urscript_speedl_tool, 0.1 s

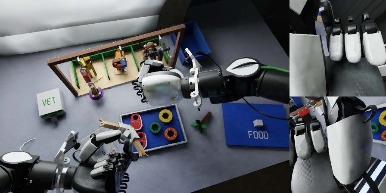R 27 508 275, -20 77 61, 95 0 31, 9, tips 24 90 77, 27 58 83, 23 74 8, 41 72 -2, 58 70 -13. L -48 447 82, 57 1 82, 80 24 -56, 14, tips 35 -91 67, 36 -55 75, 15 -76 6, 30 -74 -6, 46 -72 -18. Camera 636, 0 93 37, 100 0 0

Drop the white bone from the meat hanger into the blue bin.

speedl(in_tool([-0.035, 0.115, -0.036, 0.08, -0.02, -0.02]), a=5) # right
rq_move(255) # right
set_thumb([0.000, 0.000, 0.000]) # right
set_index([0.000, 0.000, 0.000]) # right
set_middle([0.000, 0.000, 0.000]) # right
set_ring([0.000, 0.000, 0.000]) # right
set_little([0.000, 0.000, 0.000]) # right
speedl(in_tool([0.000, 0.000, 0.000, 0.00, 0.00, 0.00]), a=5) # left
rq_move(255) # left
set_thumb([0.000, 0.000, 0.000]) # left
set_index([0.000, 0.000, 0.000]) # left
set_middle([0.000, 0.000, 0.000]) # left
set_ring([0.000, 0.000, 0.000]) # left
set_little([0.000, 0.000, 0.000]) # left
